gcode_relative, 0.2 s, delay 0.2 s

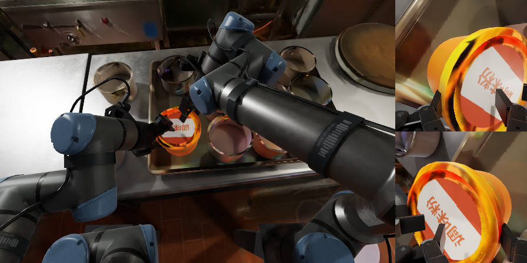R 403 21 208, -36 42 -83, 57 -61 -55, 63. L 335 96 203, 36 -39 -85, 58 -62 53, 62. Camera 78 -4 766, 44 0 -90, -1 -100 0

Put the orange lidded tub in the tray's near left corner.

T1 G91 G1 X-0.1 Y-0.3 Z-11.8 A0.0 B0.0 C0.0 S61.2
T2 G91 G1 X-0.2 Y0.6 Z-12.0 A0.0 B0.0 C0.0 S61.6
